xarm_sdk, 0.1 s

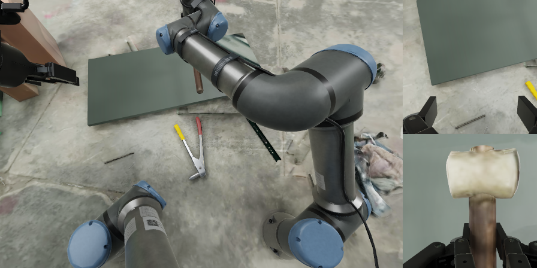R 757 34 149, 16 2 -99, 12 -99 0, 29. L 375 358 410, 47 1 -88, 0 -100 -1, 88. Camera 75 8 754, 41 -1 -91, -1 -100 0
right.set_servo_cartesian([757.1, 34.1, 149.4, 179.9, -9.5, 7.1])
right.set_gripper_position(281)
left.set_servo_cartesian([374.7, 357.5, 410.1, -179.4, -28.1, -0.3])
left.set_gripper_position(850)

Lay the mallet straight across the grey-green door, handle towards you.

right.set_servo_cartesian([783.7, 67.0, 109.6, 180.0, -9.4, 13.4])
right.set_gripper_position(0)
